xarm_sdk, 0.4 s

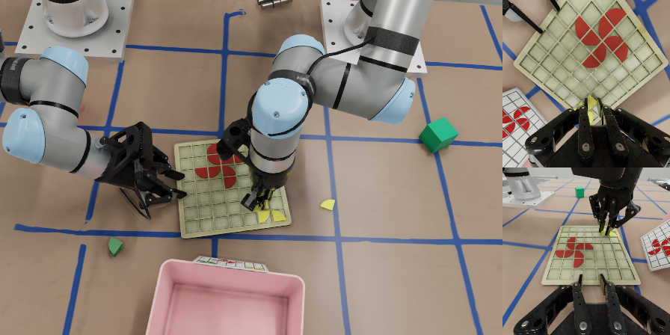R 456 -83 19, -11 70 -70, 99 16 0, 40. L 482 87 21, -1 1 -100, -81 59 1, 23. Camera 866 10 817, -50 6 -87, 0 100 7
right.set_servo_cartesian([455.8, -82.9, 18.9, 179.7, -45.2, 99.2])
right.set_gripper_position(381)
left.set_servo_cartesian([482.1, 87.3, 21.3, 179.5, 0.0, -126.0])
left.set_gripper_position(221)

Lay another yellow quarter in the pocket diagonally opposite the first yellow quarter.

right.set_servo_cartesian([455.8, -83.1, 18.9, 179.8, -45.2, 99.2])
right.set_gripper_position(376)
left.set_servo_cartesian([476.1, 91.9, 20.6, 179.6, 0.0, -125.9])
left.set_gripper_position(365)
